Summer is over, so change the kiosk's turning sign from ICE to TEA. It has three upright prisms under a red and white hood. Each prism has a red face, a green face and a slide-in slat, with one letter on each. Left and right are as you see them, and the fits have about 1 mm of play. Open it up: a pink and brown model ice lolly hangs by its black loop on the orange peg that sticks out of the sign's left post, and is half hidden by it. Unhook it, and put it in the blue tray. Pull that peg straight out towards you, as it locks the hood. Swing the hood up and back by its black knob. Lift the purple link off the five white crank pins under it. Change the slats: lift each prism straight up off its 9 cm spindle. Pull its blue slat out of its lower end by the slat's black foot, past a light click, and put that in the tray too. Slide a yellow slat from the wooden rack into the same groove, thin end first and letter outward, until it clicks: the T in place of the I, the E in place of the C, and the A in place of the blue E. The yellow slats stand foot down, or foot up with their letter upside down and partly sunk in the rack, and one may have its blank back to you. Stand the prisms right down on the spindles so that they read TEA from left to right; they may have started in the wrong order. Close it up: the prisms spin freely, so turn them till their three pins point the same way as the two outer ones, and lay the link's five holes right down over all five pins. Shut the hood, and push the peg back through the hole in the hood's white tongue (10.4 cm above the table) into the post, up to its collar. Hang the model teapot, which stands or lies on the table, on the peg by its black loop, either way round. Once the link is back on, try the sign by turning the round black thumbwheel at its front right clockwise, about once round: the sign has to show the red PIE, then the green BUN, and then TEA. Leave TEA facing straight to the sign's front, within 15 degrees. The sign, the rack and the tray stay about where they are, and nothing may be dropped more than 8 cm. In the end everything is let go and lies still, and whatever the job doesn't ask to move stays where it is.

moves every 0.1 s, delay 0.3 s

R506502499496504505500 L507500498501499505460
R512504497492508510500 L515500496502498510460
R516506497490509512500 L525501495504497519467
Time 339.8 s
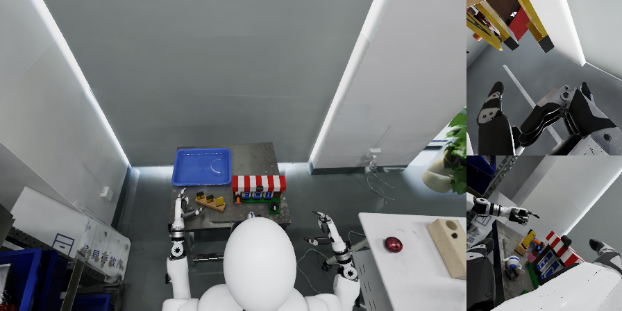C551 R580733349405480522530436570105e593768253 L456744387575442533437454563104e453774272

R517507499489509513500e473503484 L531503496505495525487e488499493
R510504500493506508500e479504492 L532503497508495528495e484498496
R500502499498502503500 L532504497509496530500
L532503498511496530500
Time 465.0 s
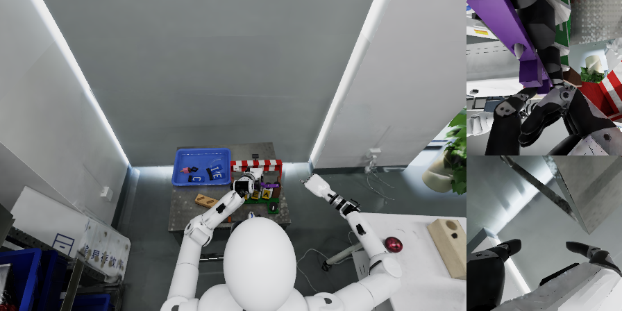C551 R592753410476573564428442538050e632722299 L534739401573567489517497598016e466726337

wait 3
R490500493500495497500 L500501500500500500524
R479500486501490494500 L500501500500500500524
R464502476503484488500 L500501500500500500515
R455504469504480484500 L500499501501500500505
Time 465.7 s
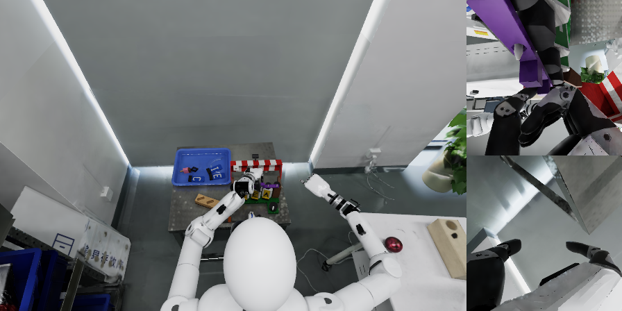C551 R591754410475573564427443537051e632722299 L534739401573567489517497598016e467727336

R449504467505478483500 L502487502
R448502469506478482500 L504476503
R447504473508479482500 L504471504505504503518
R447506478509480482500 L502474503509507506518
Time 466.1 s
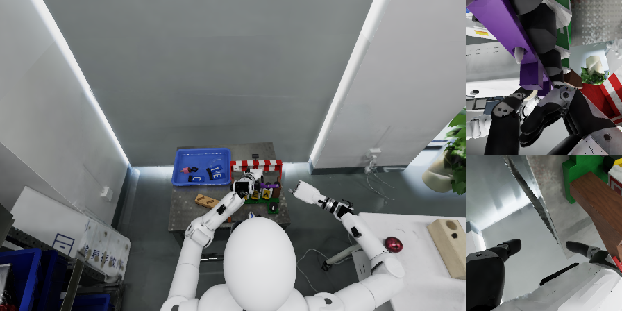C551 R576756399475575561411457515051e632720299 L534739400573567489518498598028e467727336

R458509484508485485500 L498476504514512512511
R468507490507489489500 L495476507519516516505
R484505495503494495500 L494481512521517517500
R493500498 L493489514521517517500
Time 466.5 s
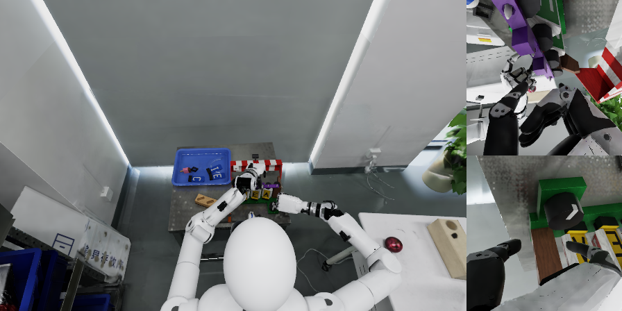C551 R556760388477575563403483485051e631719302 L535730401567574489526491596042e467721338

L493493517521518518500
L493494520522518518500e478489503
Re502492501 L494490521522518517500e479485503
Re502491502 L494486522521518518500
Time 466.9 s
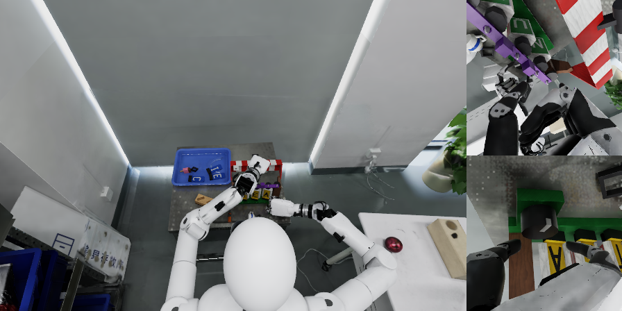C551 R550761386477573564403490477051e629719305 L533724406544590499554475580043e462717340

R503494504 L495483522521518518500
L494482522522518518500
R501503498 L493491521521517517500
R500503498 L492500519519516516500
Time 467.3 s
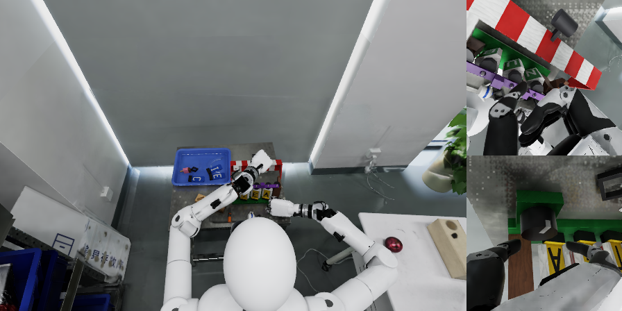C551 R550761387477573564403490477051e630718305 L532719415522596518580472553043e455712341

L490513518518515516500
L489519518518515515500
L492521514515514513500
L495518510513512510500
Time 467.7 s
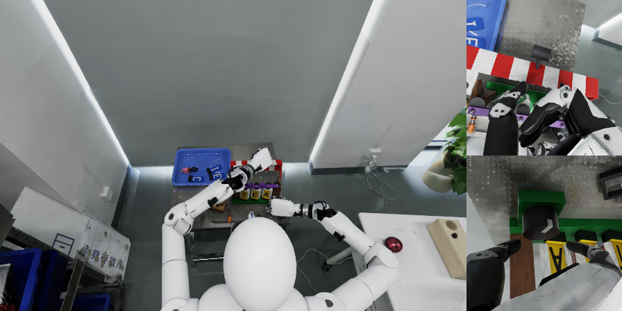C551 R551762386478574564403490477051e630718305 L531717422507590543596482522043e449708341

Re501494501 L497509505507506505500
Re501494501 L497504502
R501495503
hold
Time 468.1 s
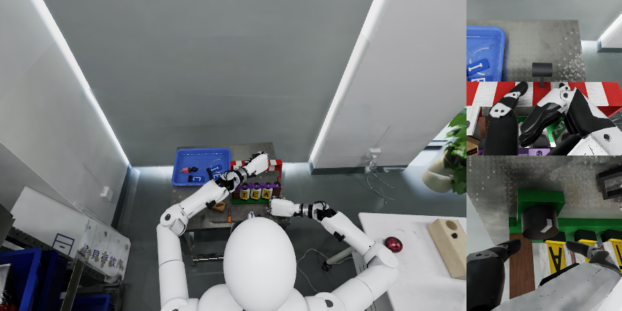C551 R550762386477574564403490477051e630717305 L529723427502580560600496502043e445708340

R500503499
R500503499
hold
hold
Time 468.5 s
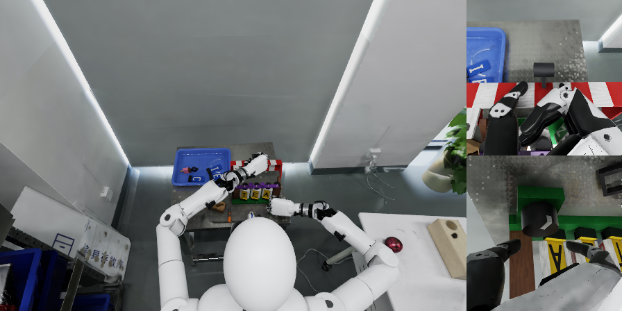C551 R551761387477573564403490477051e630716306 L528724427502580560600497501043e444708340

hold
R500508499500503499500
R500516497500506499500
R499519496499504500500
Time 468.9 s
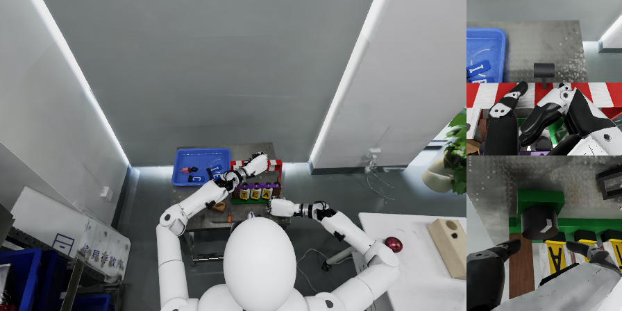C551 R551761386477573564403490477051e630716306 L528724427502580560600497501043e444708340

R501518498499502500500
R499511498500500500477
R496505495499498500477
R492501494499506501489
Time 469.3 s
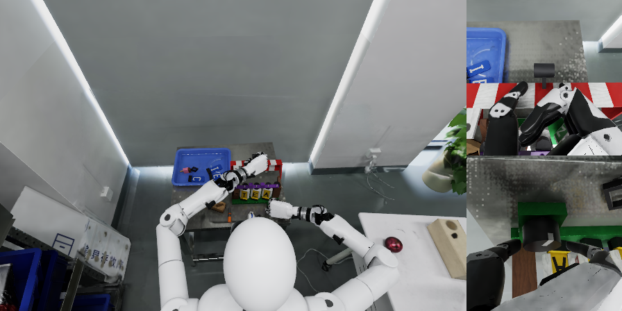C551 R551766386482573566402491483051e630718305 L528724427502580560600497501043e444708340

R489500492499515501494
R488501492500521501494
R488501494500525502494
R488501497499528502504
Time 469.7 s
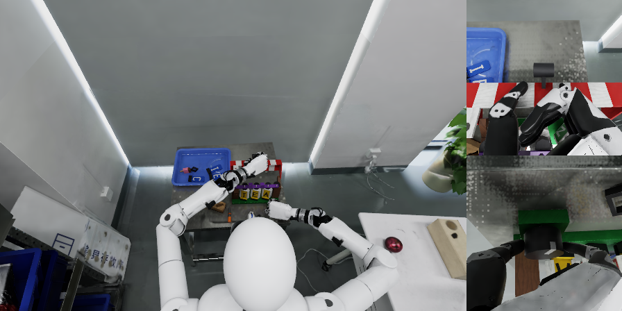C551 R550768386488574567401491491042e630720304 L528724427502580560600497501043e444708340

R487501498499529502500
R489501499499529502500
R490502500499529502500e460542519
R494501501500528501500e457539518
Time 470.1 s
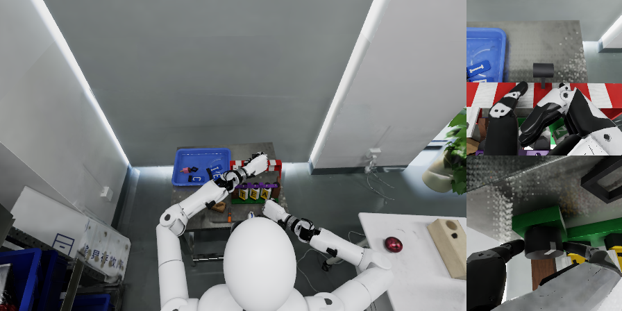C551 R550768386516573566406491532042e627726304 L528724427502580560600497501044e444708340

R495502499500527501500
R499501499499517501529
R503500499499508501529
R508500500500495499516
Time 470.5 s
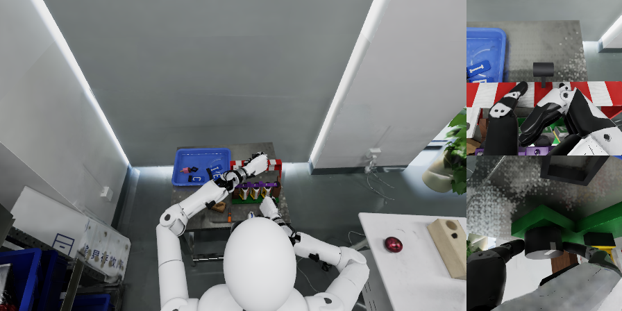C551 R550768387543573554428491569042e614739311 L528724427502580560600497501044e444708340

R510500501500484499505
R514500502500478498500
R516500503501475497500
R514500504500473497500
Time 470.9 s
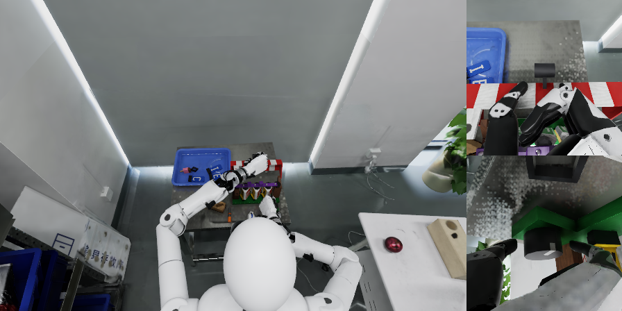C551 R550768387543574552430491571059e612740312 L528724427502580560600497501044e444708340

R514500505500472498500
R511498506501471499500e519477486
R509499505500471499500
R504501500499472499493
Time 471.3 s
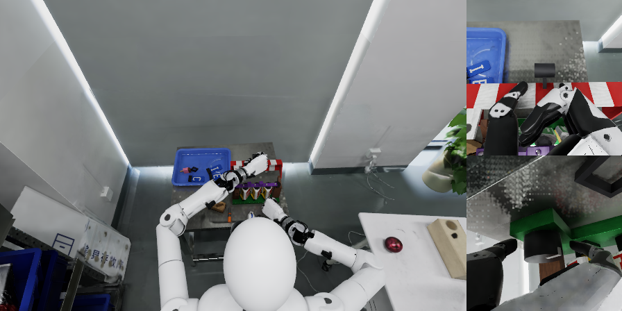C551 R551769387519573565407492537059e625730305 L528724427502580560600497501044e444708340

R500498499500473500493
R500496501501486500473
R501497503501497500475
R500499501500500500492
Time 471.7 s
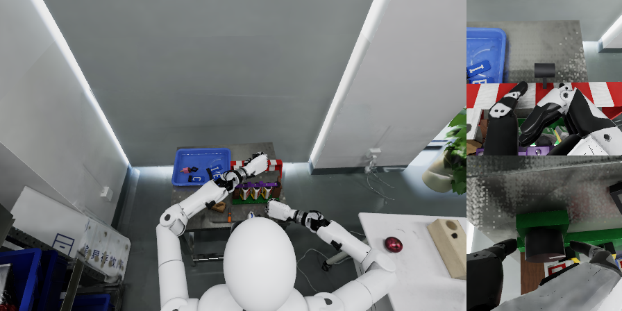C551 R552769387490574567401492494059e630723302 L528724427502580560600497501044e444708340

R500499501500500500493
R500499501500500500493
R500499501500500500493
R493499494500505501490
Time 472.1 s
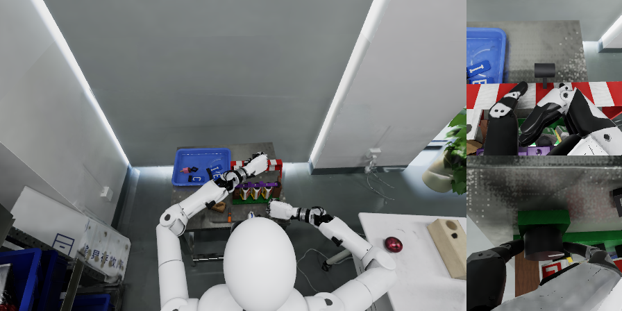C551 R552768387484573566401492486043e630722304 L528724427502580560600497501044e444708340

R486499488500511502490
R484499488499518502490
R485499492499524502490
R487499496500528502490
R486500498500529503490
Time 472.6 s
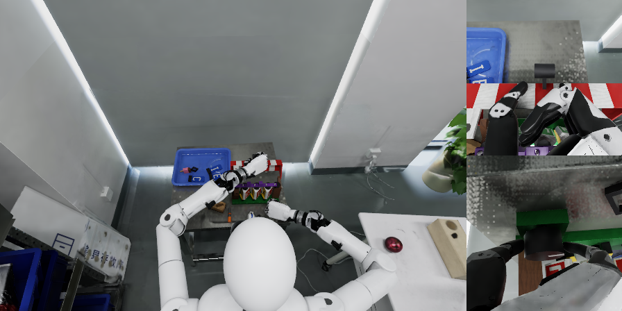C551 R551768386494573568400492500043e629723302 L528724427502580560600497501044e444708340

R488500499500529503490
R489500501499529503490e458542517
R492500501500528502490e455539517
R494500500500526501490
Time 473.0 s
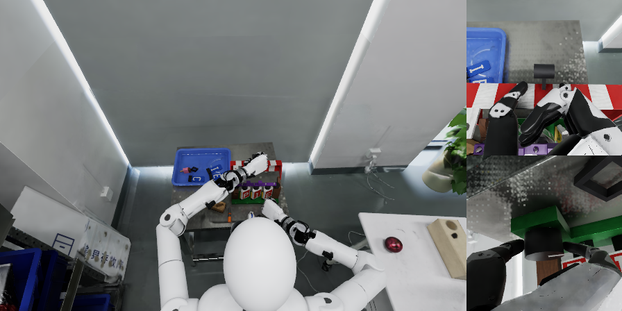C551 R550769386524573564410492543043e623733304 L528724427502580560600497501044e444708340

R496499499500515501528
R498499499500506501528
R499499500500501501516
R500500500500500500505
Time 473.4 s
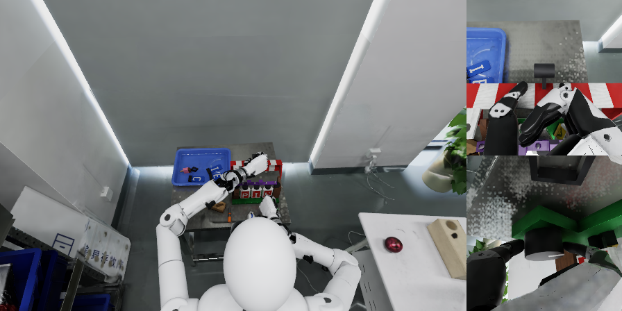C551 R550768387546573550433492574045e609745310 L528724427502580560600497501044e444708340

hold
hold
hold
hold
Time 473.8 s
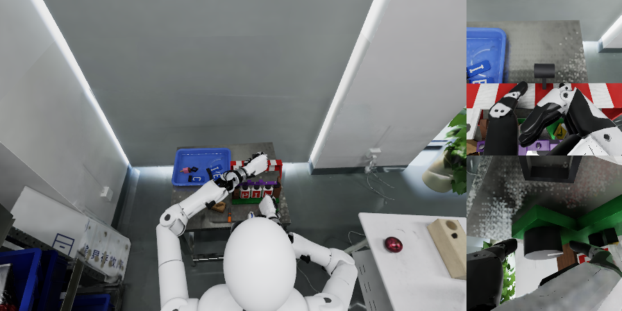C551 R550768387547573549435491576059e608746311 L528724427502580560600497501044e444708340

R506501499499493499500
R513502499499486498500
R518501501500480498500
R516502502500475498500
R515501503500472497500
R514502504500472497500
R512499505500472499500
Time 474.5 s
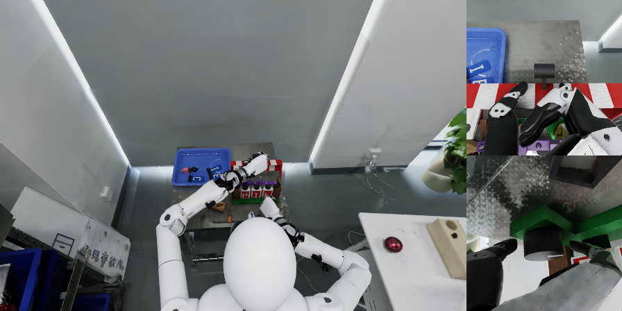C551 R550768387533574559418491556059e618739306 L528724427502580560600497501044e444708340

R509499505500471499500
R505498502500472499493
R501497500500474500493
R501496501501486501473e498498505
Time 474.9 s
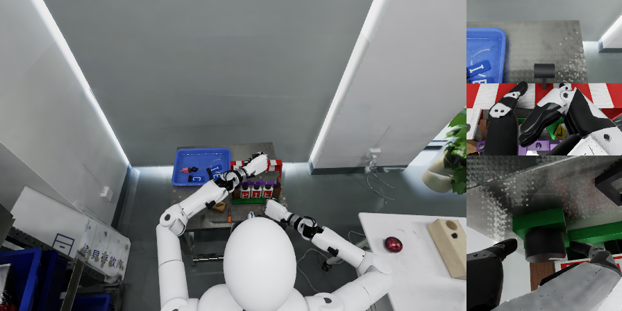C551 R551769387504574568401491515059e628727301 L528724427502580560600497501044e444708340

R502497504501497500475
R500500501500500500492
R500500501500500500493
R500500501500500500493
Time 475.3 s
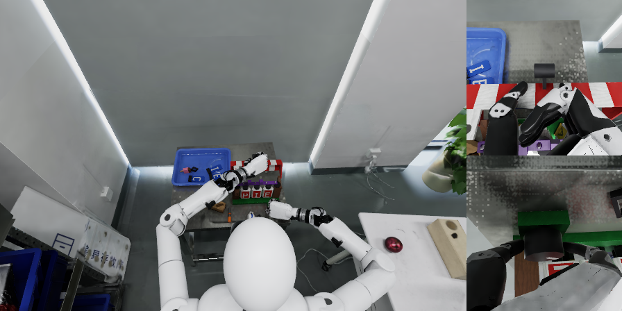C551 R552769387484573566401491486043e629723303 L528724427502580560600497501044e444708340

R500500501500500500493
R493500494500506501490
R486499488499511502490
R484499488499518502490
R486500492499524502490
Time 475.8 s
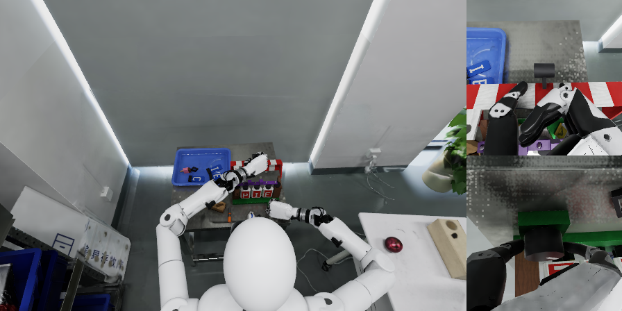C551 R552769387486573566401491488043e629724303 L528724427502580560600497501044e444708340

R487500496499528502490
R487500497499529503490
R488500499500529502490
R490501500500529502490
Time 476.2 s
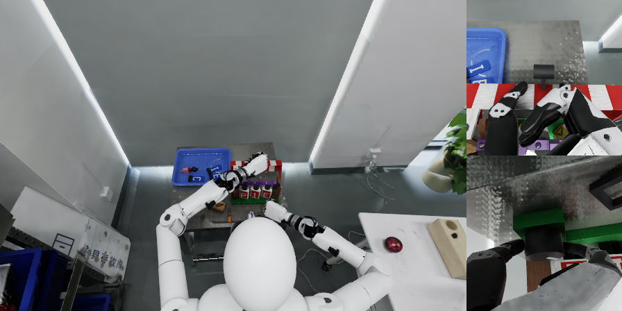C551 R550769386508574567403492521043e627730301 L528724427502580560600497501044e444708340

R493501500499528502490e454537516
R496500500499527501490e453533515
R501500499500517501528
R503500499500508500528
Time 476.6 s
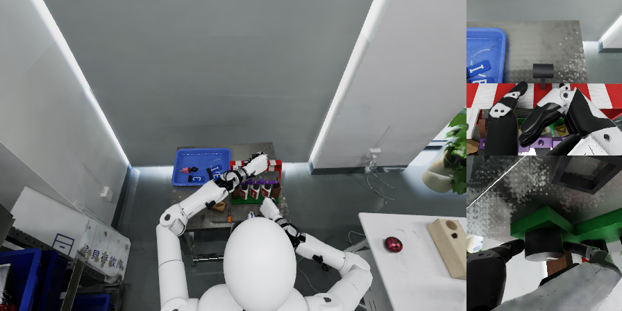C551 R550769386537573557421491561043e615742306 L528724427502580560600497501044e444708340

R508500500500494499516
R508501500500484499505
R515501501500478498500
R514502502499474497500
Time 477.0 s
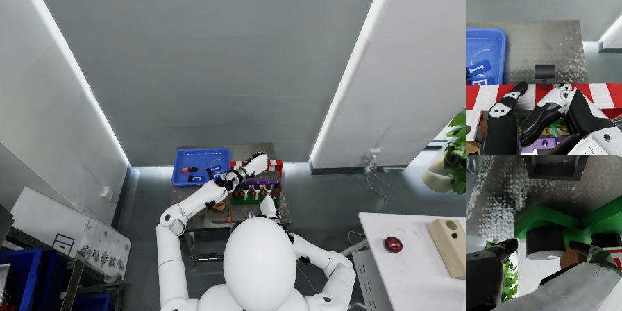C551 R551768386547573549435491575058e607748308 L528724427502580560600497501044e444708340

R515501503500472497500
R514500504500471498500
R512500504500471498500
R509498505500472499500
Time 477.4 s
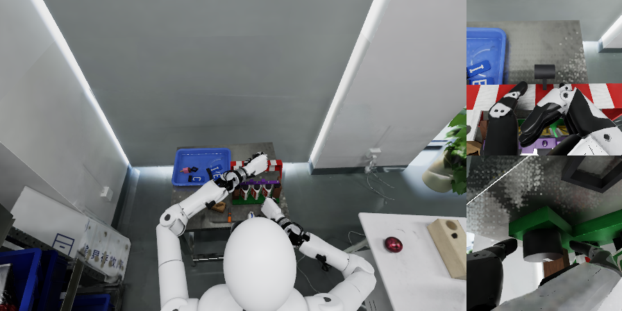C551 R551769387526573563412491547059e620739303 L528724427502580560600497501044e444708340

R504498501500472500493
R500497499500473500493
R501497500500485500473
R501496503501497500475
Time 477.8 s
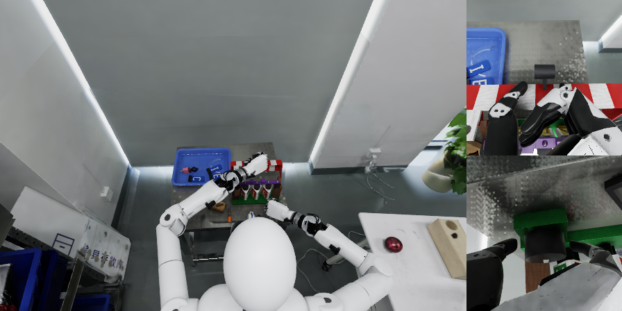C551 R551769387497574568400491504059e629728300 L528724427502580560600497501044e444708340

R500498501500500500492
R500499501500500500493
R500499501501500500493
R500499501501500500493
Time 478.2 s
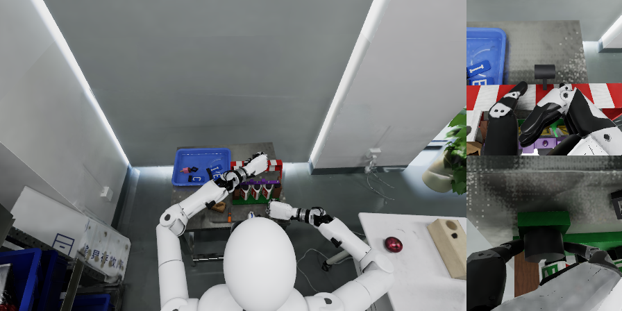C551 R552769387484574566401491486043e629725303 L528724427502580560600497501044e444708340

R493498494500505501490
R486498487499511502490
R485498488500518502490
R486499493500524503490
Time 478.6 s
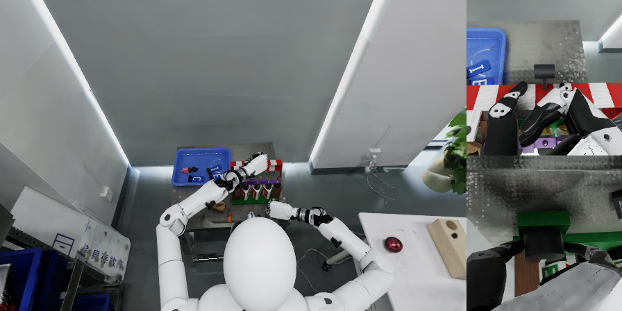C551 R552769387486574566401492488043e629726302 L528724427502580560600497501044e444708340

R488499498500528503490
R487499499499530503490
R488499500499530503490e463543512
R489500501500529502490e455543515
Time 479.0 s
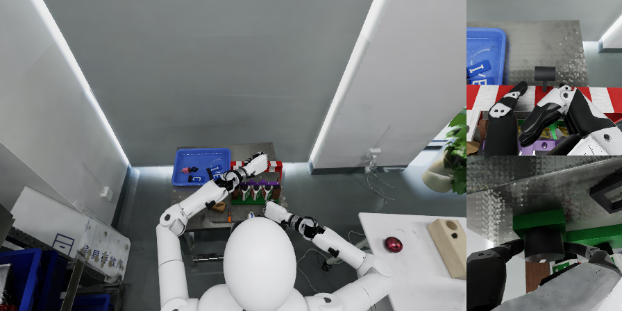C551 R550769385508574567402492520043e627731300 L528724427502580560600497501044e444708340

R492500500500528502490
R495499500500526501490
R497499500500516501528
R498499500500506501528
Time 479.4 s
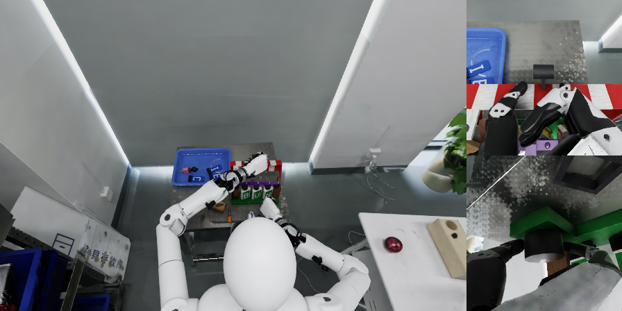C551 R550769386537573557422492562043e614745304 L528724427502580560600497501044e444708340

R499499500500501500516
R500500499500500500505
hold
hold
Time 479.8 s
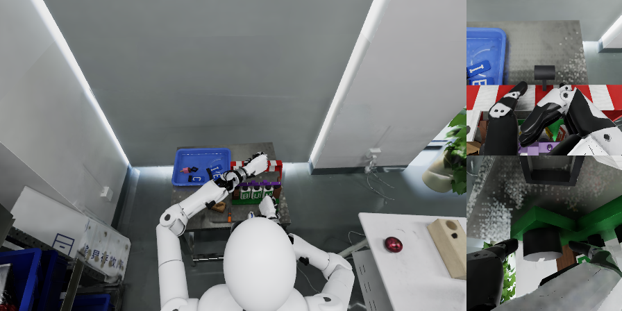C551 R550769386547573549436491576057e604751308 L528724427502580560600497501044e444708340

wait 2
R507501499499492499500
R514501498499485498500
R520502500500478496500
R516504502500473496500
R516502504500471497500
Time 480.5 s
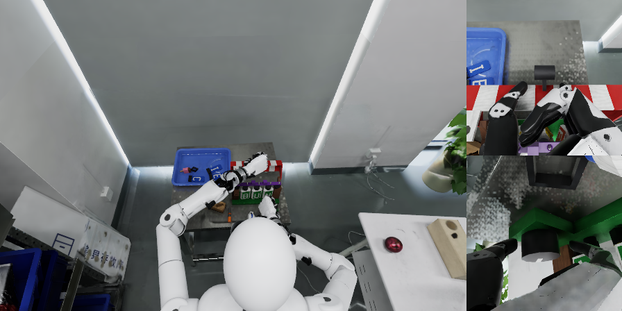C551 R550768386542574552429491570058e608748307 L528724427502580560600497501044e444708340

R514502505499469498500
R512500505500469498500
R509498505500470499500
R504498502500471500494
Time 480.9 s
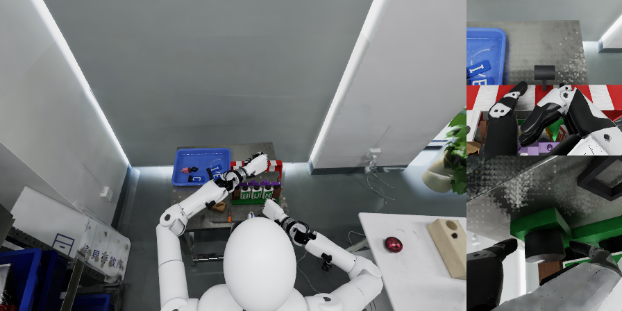C551 R551769386517574566406491534058e624736300 L528724427502580560600497501044e444708340

R501496501500472500494
R500497501500484500472
R500495505501497500474
R500498503501500500493
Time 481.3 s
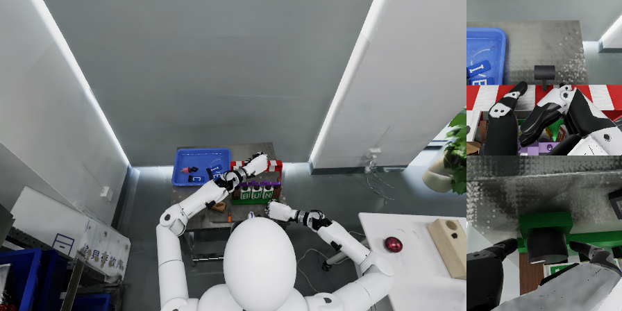C551 R552770386486574566401491488058e629727301 L528724427502580560600497501044e444708340

R501498503501500500494
R500498502501500500494
R500498502501501500494
R493497495500507501504
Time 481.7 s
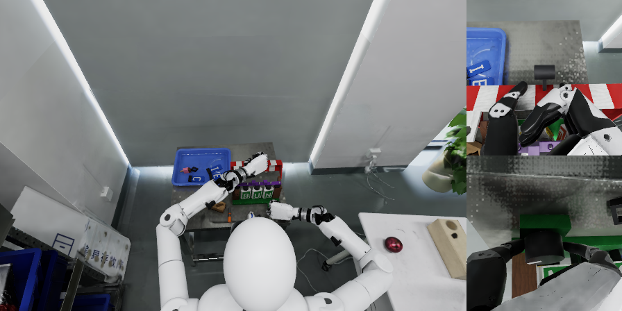C551 R552769386480574564402491480043e628726303 L528724427502580560600497501044e444708340

R485497487500512502500
R483498487500521503500
R485498493499528503500
R487498497499532503500
